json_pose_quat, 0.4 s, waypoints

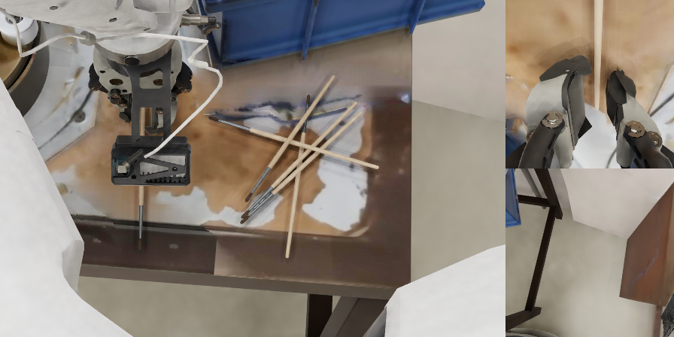R 455 -237 298, 81 13 -57, 17 -99 1, 120. L 403 289 13, 0 0 -100, -10 100 0, 11. Camera -16 200 845, 40 -3 -92, 7 -100 6
{"right": {"position": [0.455, -0.237, 0.298], "rotation": [0.034, -0.884, -0.077, -0.461], "gripper": 0.120}, "left": {"position": [0.403, 0.289, 0.013], "rotation": [0.001, 0.050, -0.999, -0.001], "gripper": 0.011}}

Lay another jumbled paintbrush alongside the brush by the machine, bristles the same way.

{"left": {"position": [0.403, 0.265, 0.028], "rotation": [-0.007, 0.022, -1.000, 0.001]}}
